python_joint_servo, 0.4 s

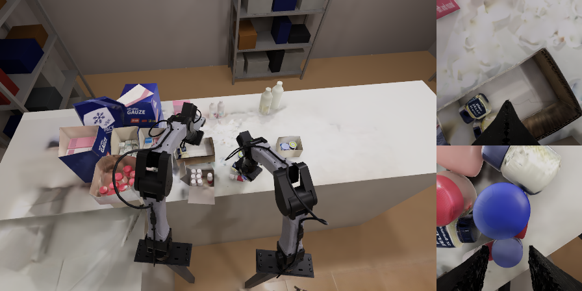R joints 24 111 79 -55 -1 63, 334 -77 41, 4 4 -100, -63 -77 -5, 45. L joints -7 114 93 -45 3 10, 468 164 103, 39 -11 -92, -30 -95 -1, 0. Camera -150 14 967, 57 4 -82, 8 -100 1
right.servo_j([0.422, 1.940, 1.387, -0.962, -0.017, 1.095])
right.gripper.move(0.045)
left.servo_j([-0.121, 1.983, 1.618, -0.794, 0.060, 0.170])
left.gripper.move(0.000)

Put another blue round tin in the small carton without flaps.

right.servo_j([0.424, 1.971, 1.403, -0.963, -0.020, 1.098])
right.gripper.move(0.044)
left.servo_j([-0.119, 1.984, 1.613, -0.792, 0.065, 0.173])
